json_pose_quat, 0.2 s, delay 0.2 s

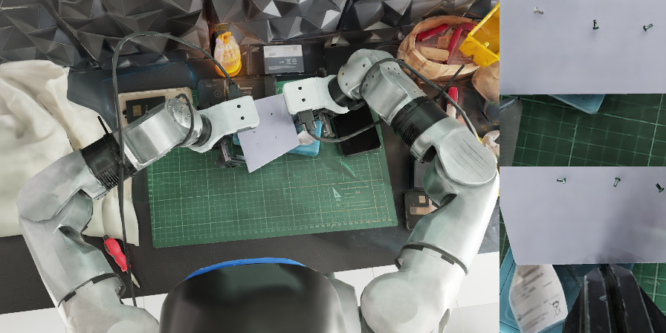R 312 -110 41, -8 52 -85, 99 13 -2, 0. L 291 8 40, 6 -49 -87, -98 -17 3, 76. Camera 95 3 685, 22 -3 -98, -11 -99 0
{"right": {"position": [0.312, -0.110, 0.041], "rotation": [0.209, -0.637, -0.721, -0.174], "gripper": 0.000}, "left": {"position": [0.291, 0.008, 0.040], "rotation": [0.175, 0.743, -0.619, 0.187], "gripper": 0.076}}

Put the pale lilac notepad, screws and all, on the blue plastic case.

{"right": {"position": [0.311, -0.099, 0.040], "rotation": [0.218, -0.628, -0.725, -0.177]}, "left": {"position": [0.293, -0.005, 0.044], "rotation": [0.184, 0.727, -0.628, 0.207], "gripper": 0.077}}
